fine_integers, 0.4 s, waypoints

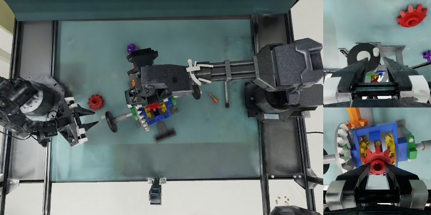R -33 9 161, -6 -1 -100, 21 -98 -1, 27. L -85 219 118, 21 -57 -80, 93 36 -1, 30. Camera -161 -10 797, 16 -2 -99, -2 -100 2
-3267,902,16074,-31214,-3315,936,2740,-8462,21923,11805,14509,21182,-4982,2986

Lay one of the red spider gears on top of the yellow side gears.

-3274,872,15821,-31160,-3735,925,1668,-8450,21923,11809,14520,21171,-4961,2949
